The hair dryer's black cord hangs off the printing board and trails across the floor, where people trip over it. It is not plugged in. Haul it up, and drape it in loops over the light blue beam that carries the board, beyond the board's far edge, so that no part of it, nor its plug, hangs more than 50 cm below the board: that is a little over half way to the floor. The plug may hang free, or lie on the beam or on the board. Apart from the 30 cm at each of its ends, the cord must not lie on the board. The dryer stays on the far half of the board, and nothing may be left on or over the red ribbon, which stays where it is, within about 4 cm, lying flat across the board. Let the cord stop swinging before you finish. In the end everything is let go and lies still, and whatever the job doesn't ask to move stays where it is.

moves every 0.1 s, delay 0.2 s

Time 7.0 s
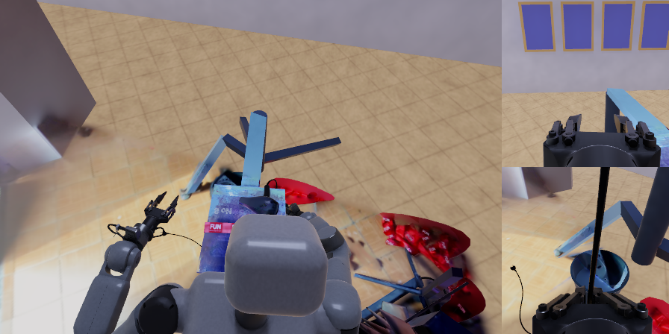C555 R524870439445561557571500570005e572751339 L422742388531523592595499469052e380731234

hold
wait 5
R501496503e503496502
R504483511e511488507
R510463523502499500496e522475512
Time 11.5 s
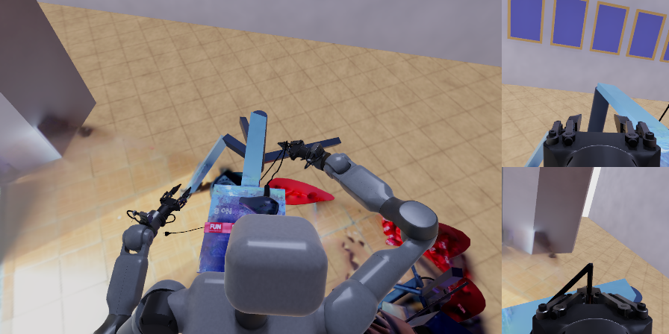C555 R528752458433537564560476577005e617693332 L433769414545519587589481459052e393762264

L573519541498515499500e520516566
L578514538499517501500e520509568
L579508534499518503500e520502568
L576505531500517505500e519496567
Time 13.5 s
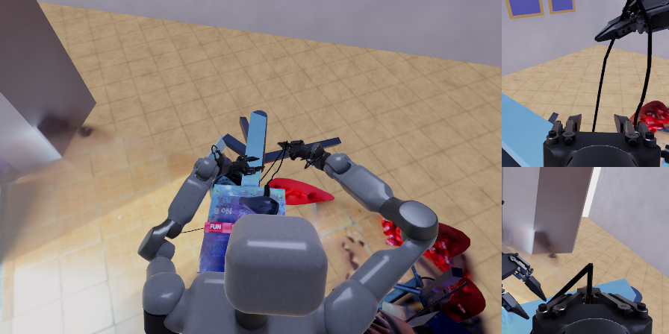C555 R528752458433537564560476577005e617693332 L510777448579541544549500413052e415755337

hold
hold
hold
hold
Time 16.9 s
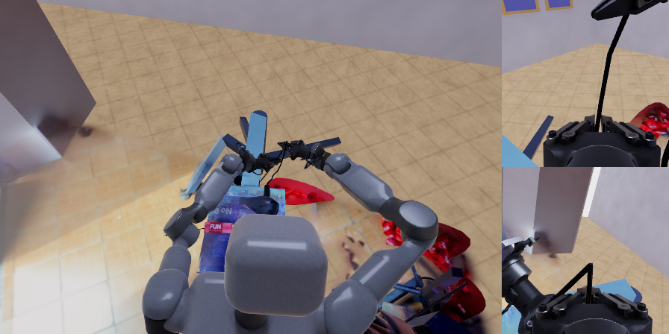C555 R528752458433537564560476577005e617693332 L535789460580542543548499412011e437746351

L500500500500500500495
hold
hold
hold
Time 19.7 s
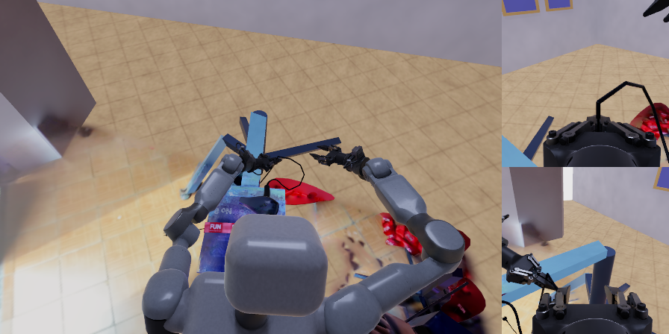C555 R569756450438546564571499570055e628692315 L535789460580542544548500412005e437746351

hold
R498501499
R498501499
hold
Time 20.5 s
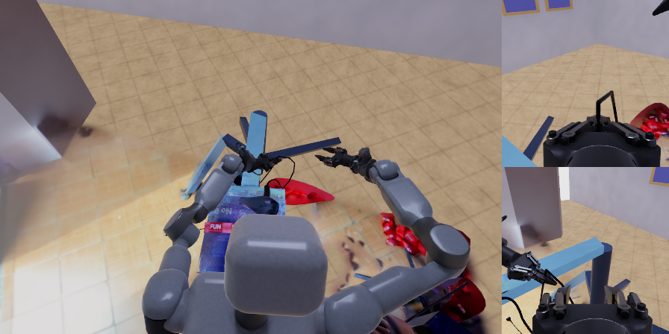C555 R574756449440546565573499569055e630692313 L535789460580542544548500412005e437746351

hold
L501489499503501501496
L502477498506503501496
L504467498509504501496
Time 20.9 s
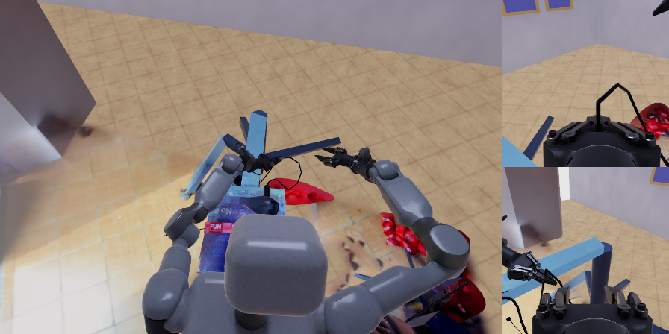C555 R573756449440546565573499569055e630692313 L535788460580541544548500412005e436746351

L504464498511505501496
L506460498512505501496
L505459497512505502496
L506456497512505501496e484486507
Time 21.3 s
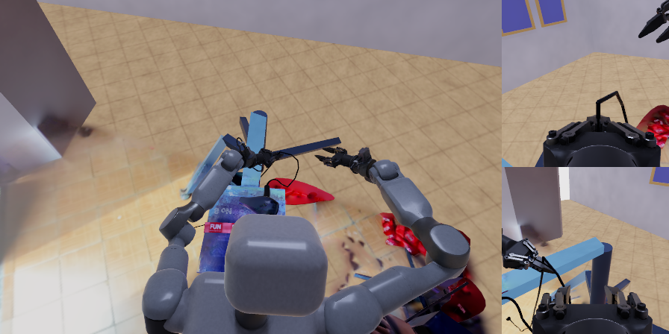C555 R573756449440546565573499569055e630692313 L536774460582536544542514410005e432744352

L506454497513505501496e485484507
L505454496513505502496
L506452494513505501496
L506448494514505500496
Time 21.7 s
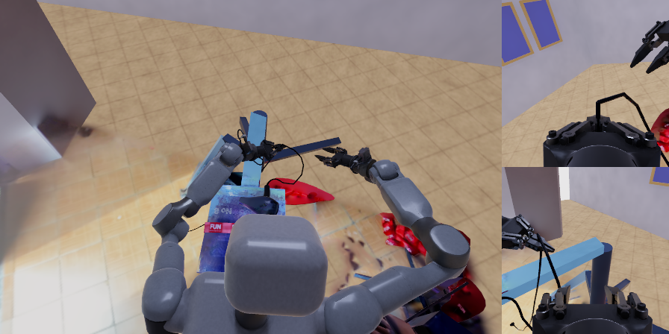C555 R573756449440546565573499569055e630692313 L538756459584530544536530412005e427739354

L507445493514504500496
L507444492514504500496
L507443492514504499496
L506450494512502499496
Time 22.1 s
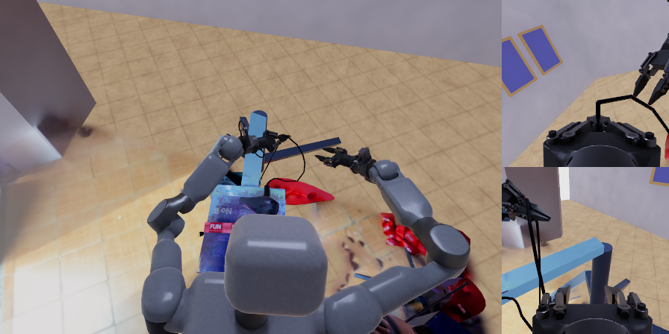C555 R573756449440546565573499569055e630692313 L541737457587522544531544416005e424735355

L506456494510502499496
L507463494508502500496
L507466496507501500496
L509469496506500500496
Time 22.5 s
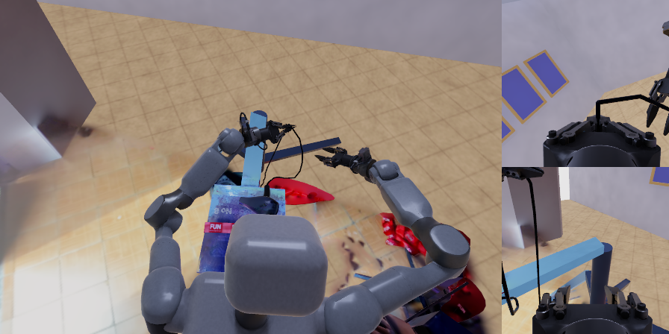C555 R573756449440546565573499569055e630692313 L543718455589514544529556423005e423731357

L510471496505500499496e501486506
L508477496504501499496e500487505
L506484497503501500496
L503493499
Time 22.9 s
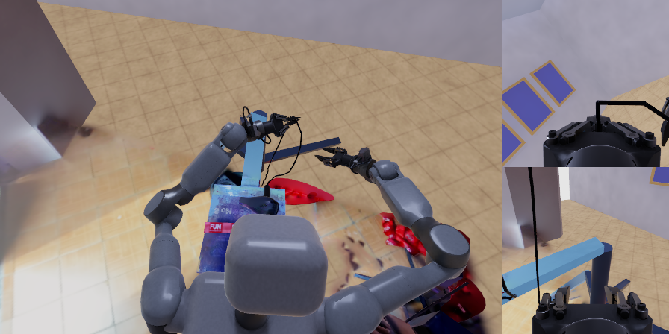C555 R573756449440546565573499569055e630692313 L547706454589510544529562427005e424726359

L502498499
hold
hold
hold
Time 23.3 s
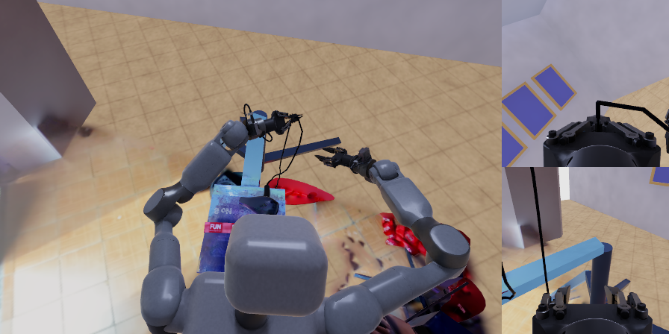C555 R573756449440546565573499569055e630692313 L547703453589509544529563428005e424724360

hold
hold
hold
hold
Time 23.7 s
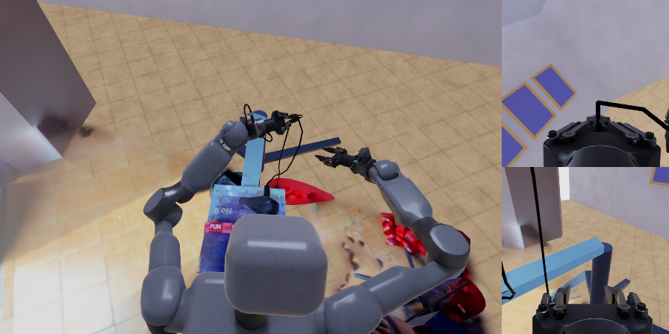C555 R573756449440546565573499569055e630692313 L548703453589509544529563428005e424724360

hold
hold
hold
hold
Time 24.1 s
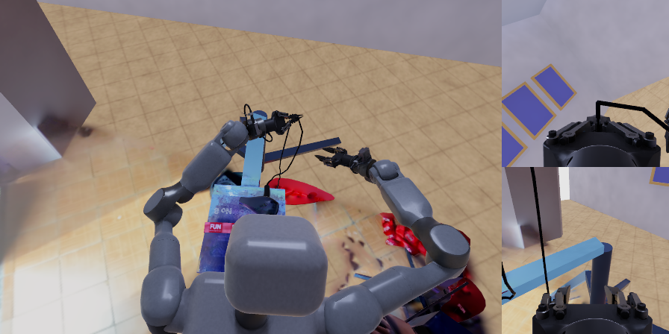C555 R573756449440546565573499569055e629693313 L548703453589509544529563428005e424724360

R494512503498499500500e496503509
R476544509494497500500e484512530
R449585512490495500500e467527553
R423616506487492500500e452543564
R409626495487492501500e442555560
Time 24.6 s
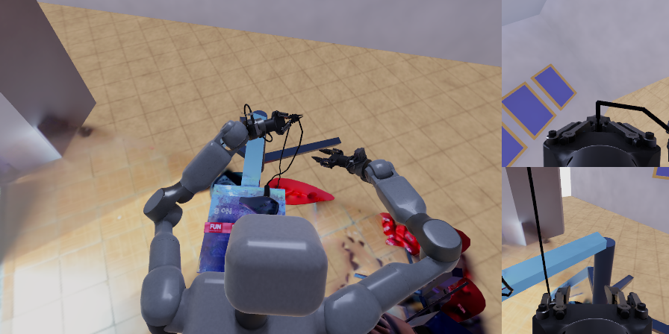C555 R569767452439549562572502570055e625696320 L548703453589509544529563428005e424724360

R413612485488493503500e444556545
R437576482492495502500e460541525
R471535490497498501500e481520510
R493507499
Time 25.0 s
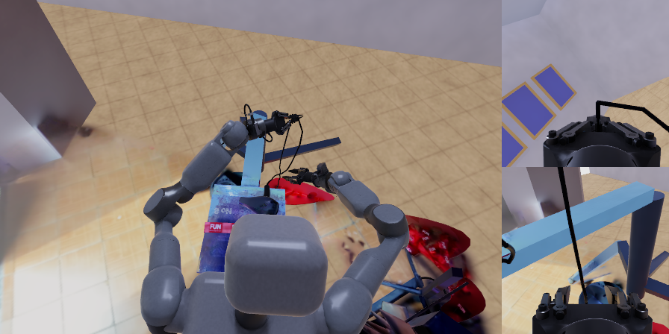C555 R536812449432557546564516575055e607713340 L548703453589509544529563428005e424724360

R502500503
R502501502
hold
hold
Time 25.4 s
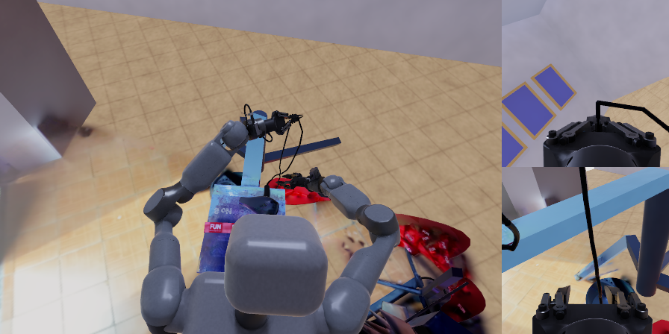C555 R534814449432557546564516575055e603717341 L548703453589509544529563428005e424724360

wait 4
R497503503499502500495
R494507506499505501495
R492508506499505501500
R492508505499505500491
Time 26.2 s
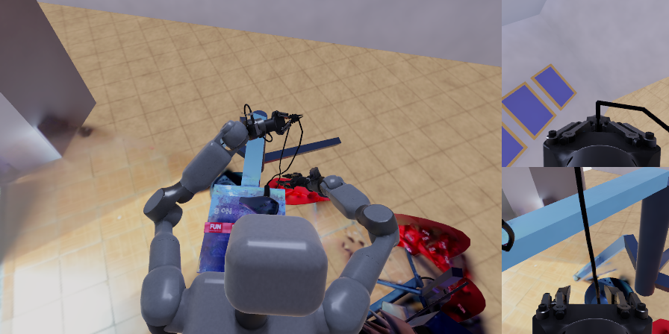C555 R534815450433557548566517573053e603717342 L548703453589509544529563428005e424724360

R493506506499505500492
R491505504499504501494
R492506503499503501500
R493506503499503501500
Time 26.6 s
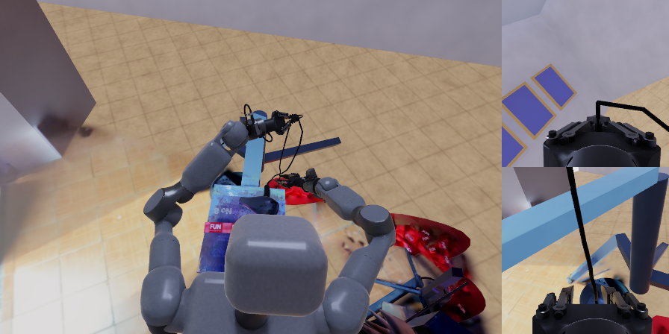C555 R531818453436557552572518567043e601720343 L548703453589509544529563428005e424724360

R496505504499503500500
R498503503
R498502503500502500491
R498503504500503500491
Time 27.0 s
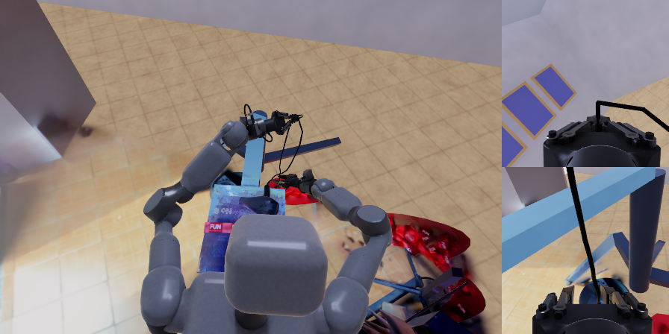C555 R529820454438557554573519565042e599721343 L548703453589509544529563428005e424724360

R496503503500502501494
R494502502500502501500
R497502503
R496502503499502500500
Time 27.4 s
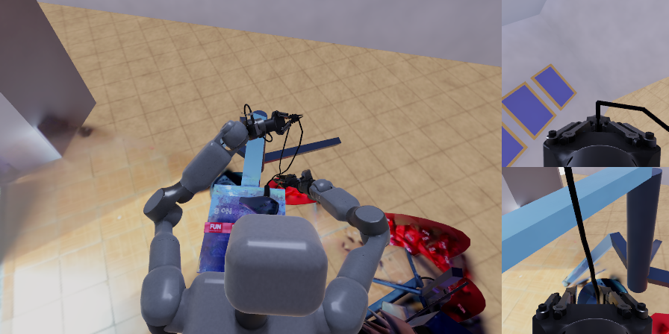C555 R529821455439557556575519563034e598722343 L548703453589509544529563428005e424724360

R496502503499502501500
R497503503500502501500
R498504503500503500500
R497503503500503500490
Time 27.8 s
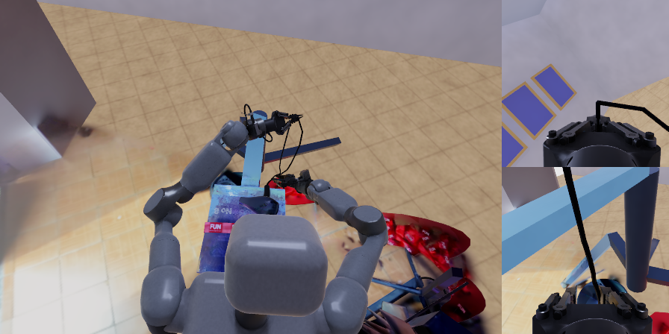C555 R527822456440557557577520560034e597723344 L548703453589509544529563428005e424724360

R495501502499502500490
R495502502499502500493
R496501501
R497501500500500501486
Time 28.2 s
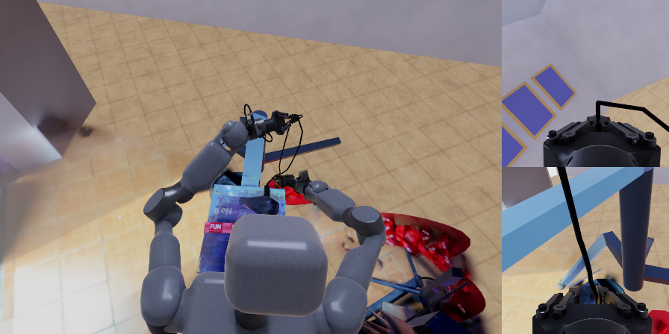C555 R527823458443557559580520557025e596724344 L548703453589509544529563428005e424724360

R499500500500500501486
R500499501500500500490
hold
hold
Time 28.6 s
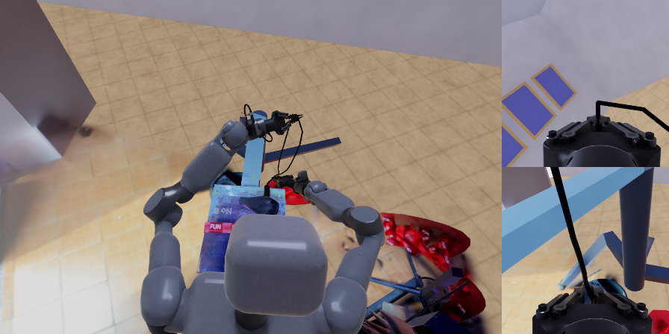C555 R526824458443557559579521557011e595725344 L548703453589509544529563428005e424724360

hold
hold
R500499500500500500490
R499500500500500500490
R499500500500500500495
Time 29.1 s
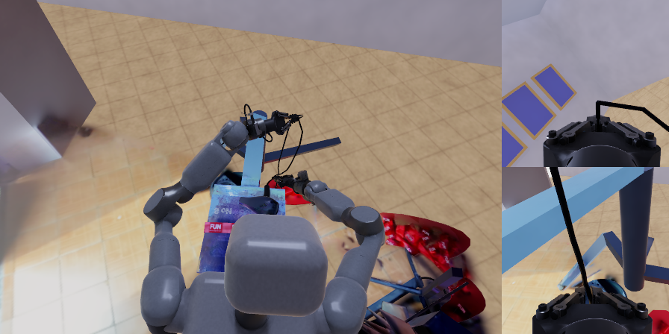C555 R526823458443557559579521557008e595725344 L548703453589509544529563428005e424724360

hold
hold
hold
hold
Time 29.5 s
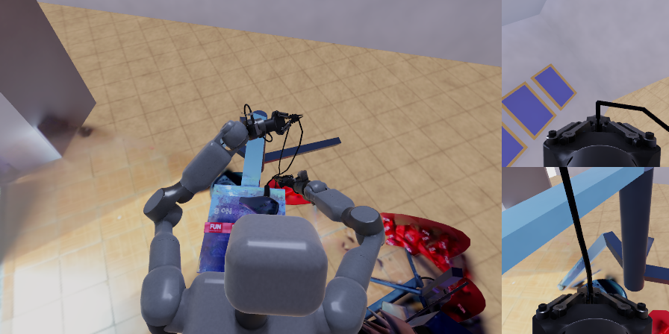C555 R526823458443557559579521557005e596724344 L548703453589509544529563428005e424724360

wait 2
R505483505500501501496e507492499
R516439518501503504496e522472495
R530380530503505508496e541450487
R526405525504504506496e531462488
R527385518506504507496e535458480
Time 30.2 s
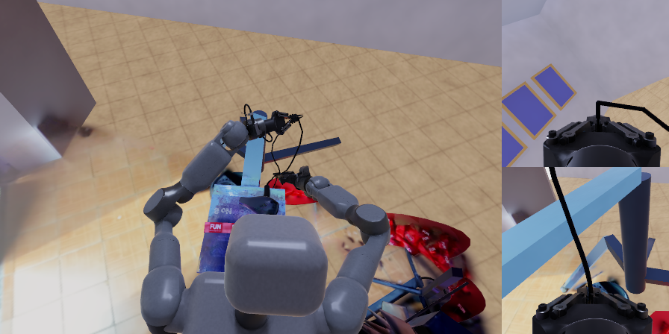C555 R528810460442556559579525556005e600719343 L548703453589509544529563428005e424724360

R522364498503501508496e542451468
R520385505506502507496e530463475
R518403498507501505496e524472475
R510437485502499503496e519481478
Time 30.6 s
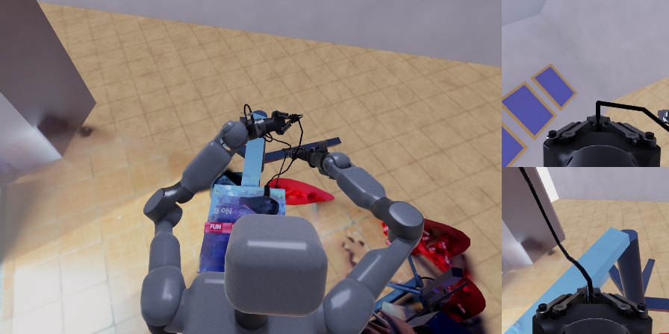C555 R537757466438545565579530554005e615701334 L548703453589509544529563428005e424724360

R508450496504500503496e512487486
R505486500
R502502499
hold
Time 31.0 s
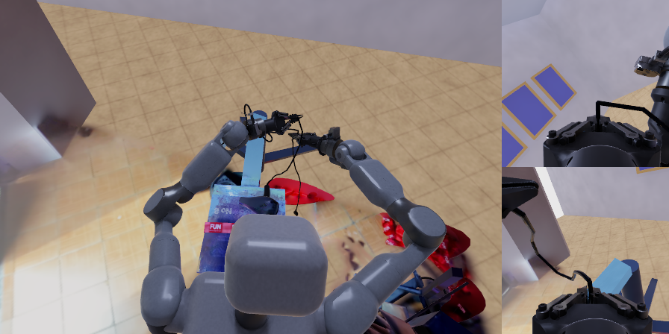C555 R539741462437542565577530556005e620694329 L548703453589509544529563428005e424724360

hold
hold
hold
hold
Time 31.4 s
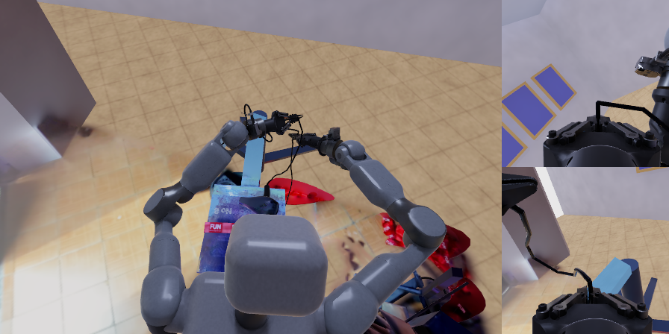C555 R539742462437542565577530556005e620694329 L548703453589509544529563428005e424724360

hold
hold
L491511495497500500496
L481521490494500500496
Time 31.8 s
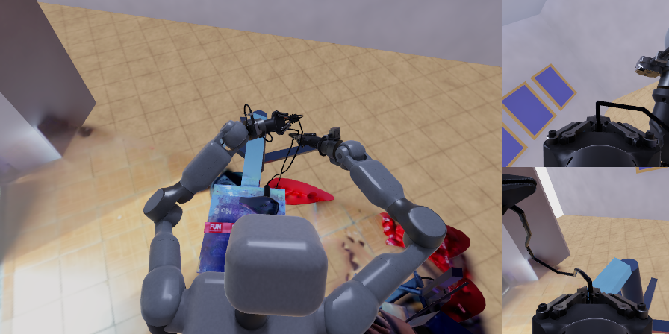C555 R540742462437542565577530556005e620694328 L548703453589509544529563428005e423725360

L484517493495500500496
L486514491495501499496
L482518487494501499496
L477524490493500499496
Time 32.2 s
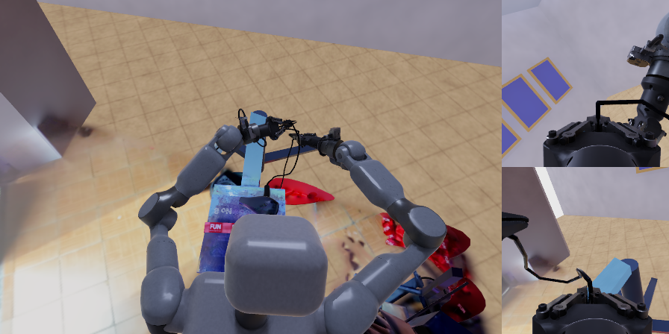C555 R540742462437542565577530556005e620694328 L542710450589512543529559424005e418728357

L481524489492500499496
L482526489491500499496
L483524490493500500496
L489528493492499500496
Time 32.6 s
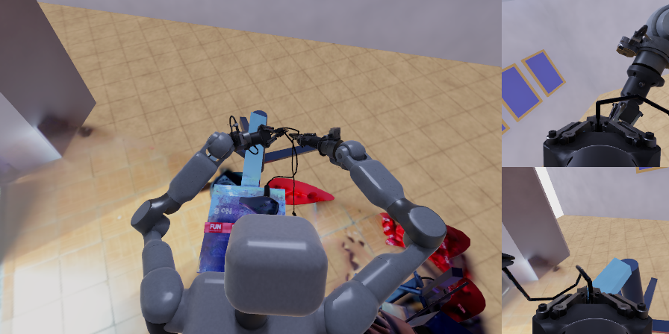C555 R540742462437542565577530556005e620694328 L534719446590516542529550418005e412732353

L494531494490499499496
L497527496492499500496
L499528498493498500496
L502532498492498500496
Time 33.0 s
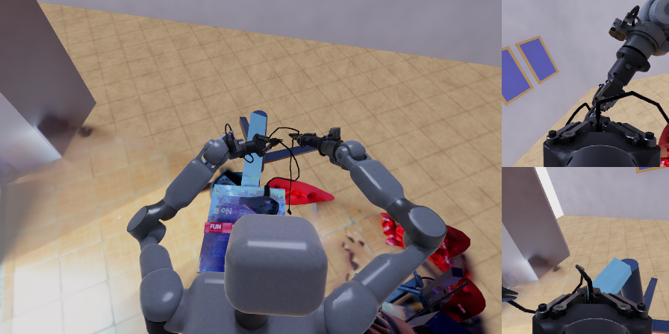C555 R540742462437542565577530556005e620694328 L530731443589521540530540413005e409737349

L504541497490498500496
L503525499493499500496
L504525498494499501496
L505530498493498500496
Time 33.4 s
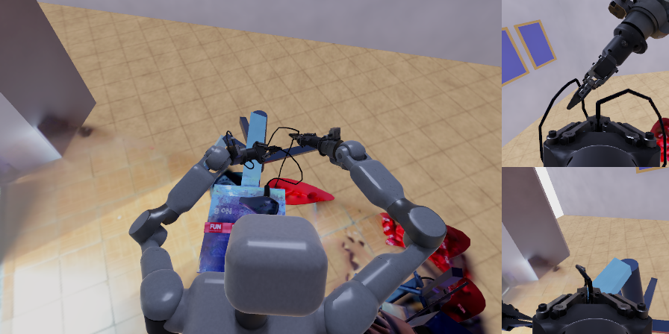C555 R540742462437542565577530556005e620694328 L530744442588526540532529410005e410741346

L507539496490498500496
L504528498493498501496
L504525499494498501496
L505531499493498500496
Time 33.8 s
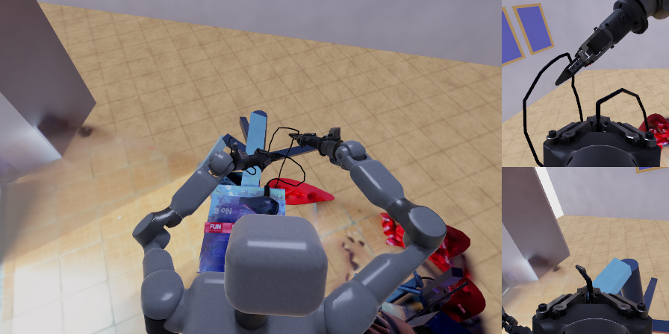C555 R540742462437542565577530556005e620694328 L531756441586531540535521409005e412744345

L507540497491498500496
L504527498493498501496
L505525498494498501496
L506530499493498500496
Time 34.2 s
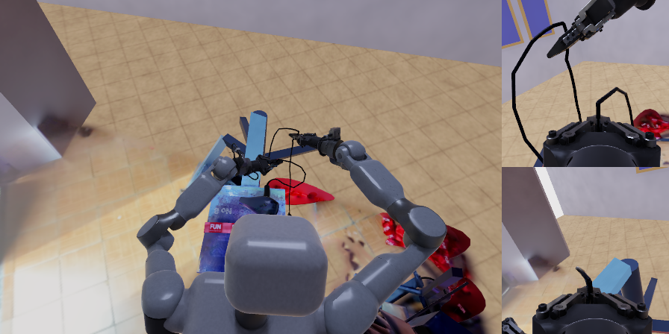C555 R540742462437542565577530556005e620694328 L533768441585536539537512408005e415747344

L507539497491497500496
L505536498492497501496
L506531497493498501496
L504518499496499500514
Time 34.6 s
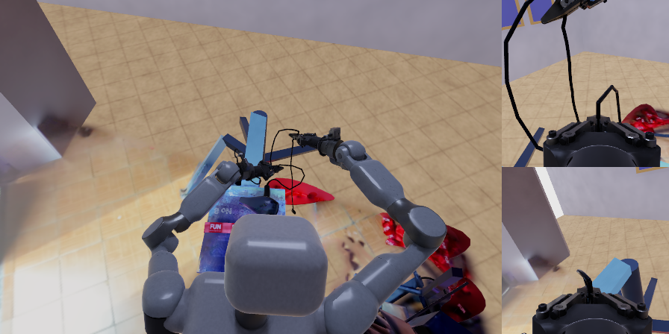C555 R540742462437542565577530556005e620694328 L535780440583540539541503409005e419749344

L502508499498499500506
L501501500499500500524
L502500499500500500519
L502499500500500500514
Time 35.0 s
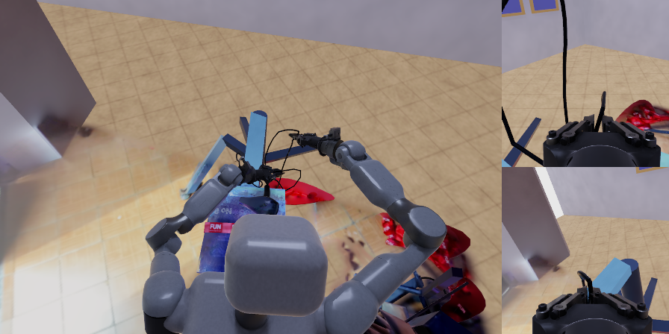C555 R540742462437542565577530556005e620694328 L536785440582542538542500409017e421751343

L502499499
hold
hold
hold
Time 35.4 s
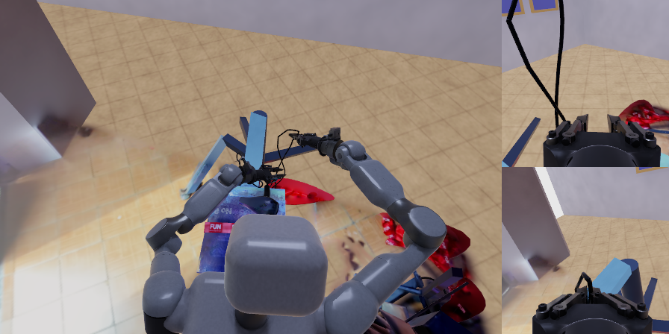C555 R540742462437542565577530556005e620694328 L536784440582542538542500409031e421751343

L495498498500500500510
L490496495500499500510
L478491491500497500513
L472486487500497500508
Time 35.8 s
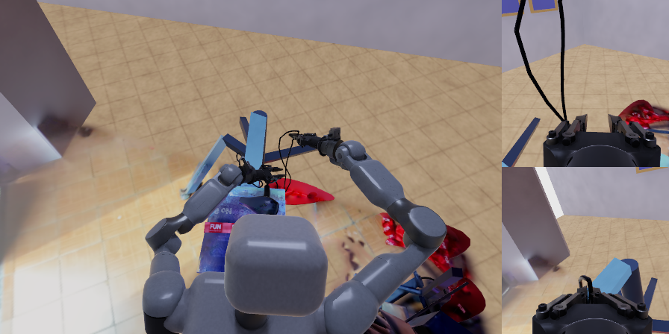C555 R540742462437542565577530556005e620694328 L535784439582542538542500409039e418751342

L475486488501498499505e471496488
L481483491501497499505e475495490
L481483490500496500500
L490478502500495500505
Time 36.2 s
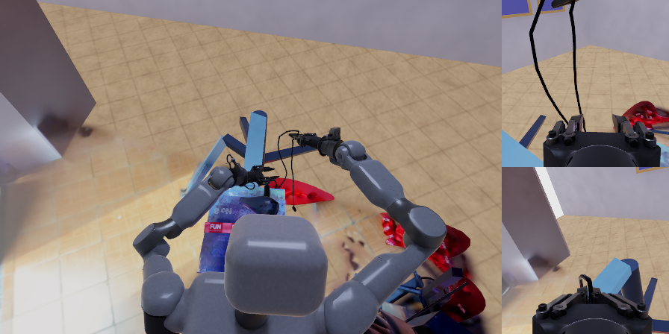C555 R540742462437542565577530556005e620694328 L524779435580542542547500412048e410751338

L498478515501494500500
L506475526501493500500
L507476532500493499500e513486521
L504483525500495499500e506484517
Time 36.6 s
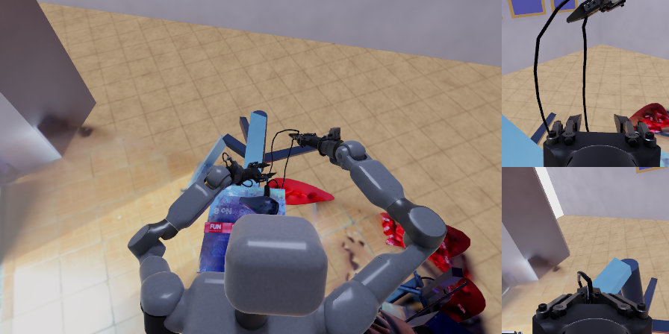C555 R540742462437542565577530556005e620694328 L523771439576542549554500416052e408749339

L499494515501497501500
L500499507
L501498507500498500500
L500497508e498489507
